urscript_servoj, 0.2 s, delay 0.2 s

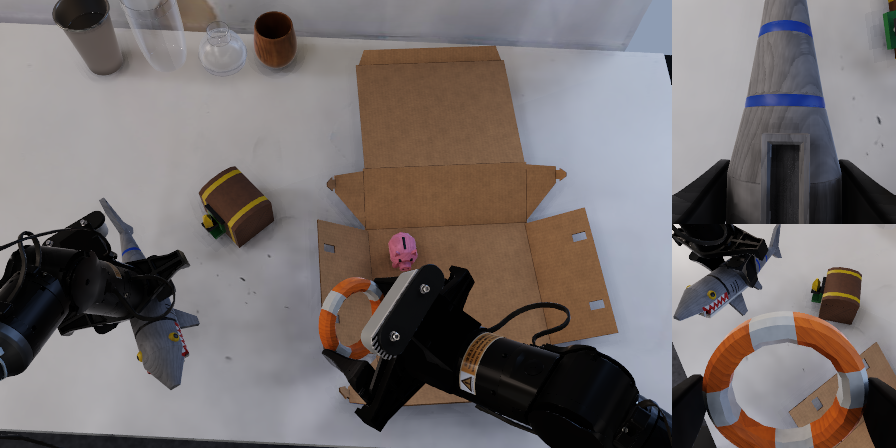R joints 47 60 -54 7 36 -8, 172 -24 285, 41 68 -61, 85 -53 -1, 82. L joints -12 73 -41 -6 46 -39, 242 249 111, 25 -8 -97, 51 -84 20, 54. Camera -3 3 857, 44 1 -90, 5 -100 2
servoj([0.8232, 1.0409, -0.9400, 0.1256, 0.6265, -0.1382]) # right
rq_move(46) # right
servoj([-0.2134, 1.2675, -0.7080, -0.1122, 0.8040, -0.6768]) # left
rq_move(117) # left

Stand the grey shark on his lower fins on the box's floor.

servoj([0.8345, 1.0677, -0.9165, 0.1299, 0.5618, -0.1421]) # right
rq_move(80) # right
servoj([-0.3254, 1.3090, -0.8166, -0.1948, 0.9117, -0.9490]) # left
rq_move(159) # left
